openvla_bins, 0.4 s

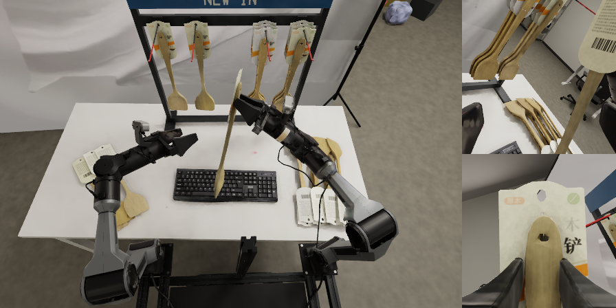R 25 -141 667, -82 -56 -15, 21 -53 82, 27. L -133 -54 726, 79 -43 44, 56 21 -80, 99. Camera 1016, 0 -51 -86

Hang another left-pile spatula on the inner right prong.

146 131 145 137 154 154 0 98 127 153 109 102 115 254
